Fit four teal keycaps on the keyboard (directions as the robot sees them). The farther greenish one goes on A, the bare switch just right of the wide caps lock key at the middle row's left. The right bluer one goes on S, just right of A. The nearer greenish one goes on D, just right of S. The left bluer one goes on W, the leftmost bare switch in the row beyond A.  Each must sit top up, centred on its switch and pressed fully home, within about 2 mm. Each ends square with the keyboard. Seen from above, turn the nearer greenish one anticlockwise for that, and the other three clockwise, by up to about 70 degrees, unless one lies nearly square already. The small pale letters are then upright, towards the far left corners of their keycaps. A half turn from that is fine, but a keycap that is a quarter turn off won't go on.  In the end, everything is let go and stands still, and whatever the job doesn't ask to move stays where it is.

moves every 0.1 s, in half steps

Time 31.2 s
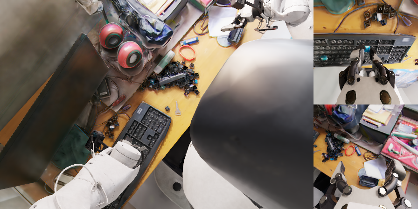C581 R560712371420557518522499598121e642682288 L466740248488598518548490587012e458603214

L423504372490504503500e514466488
L433494371488504502500e514466488
L447488372489502499500e514468488
L459482383490502498500e514472488
L472478395490500495500e512474490
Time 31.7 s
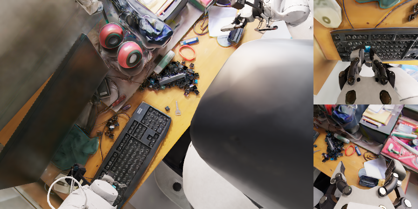C581 R560712371420557518522499598121e642682288 L453738218491599511551495586012e461595211

L480478415492500496500e511478491
L488482437493500498500e508484494
L495488463e506490498
L497494484e503496500
L499498496
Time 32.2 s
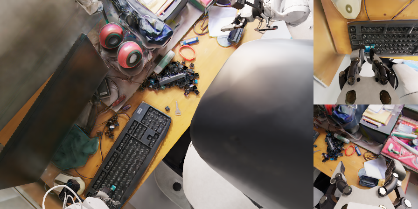C581 R560712371420557518522499598121e642682288 L451734207492599508551497586012e463593210

hold
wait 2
L500506500
L502512499
L500516500
L498516501
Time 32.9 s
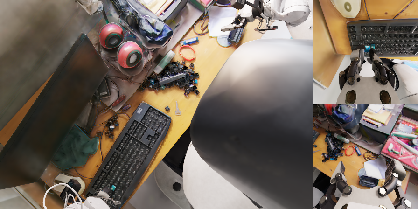C581 R560712371420557518522499598121e642682288 L451737207492599507551498586012e462594211

L498516501
L498512501
L498512501
L498514501
L498516501
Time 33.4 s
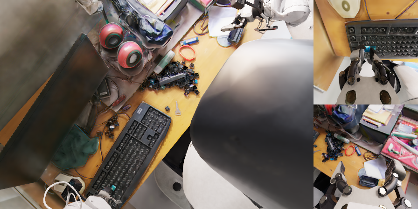C581 R560712371420557518522499598121e642682288 L451740207492599507551497586012e460598211

L498516501
L498516501
L498512501
L498512501
L498514501
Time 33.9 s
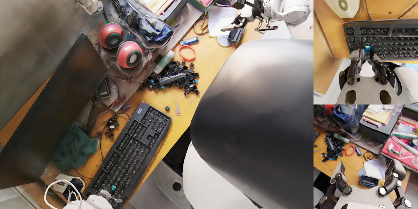C581 R560712371420557518522499598121e642682288 L451743207492599507551497586012e458601211

L498512501
L498510501
L498510501
L498510501
L498508501
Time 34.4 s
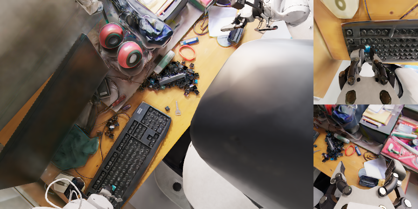C581 R560712371420557518522499598121e642682288 L451745207492599508551497586012e457603212

L500508500
L498506501
L500506500
L500506500
L500506500
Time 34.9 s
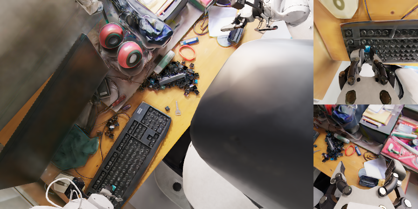C581 R560712371420557518522499598121e642682288 L451746207492599508551497586012e457604212

L500506500
L500506500
L498504501
L498504501
L498506501
L500500500
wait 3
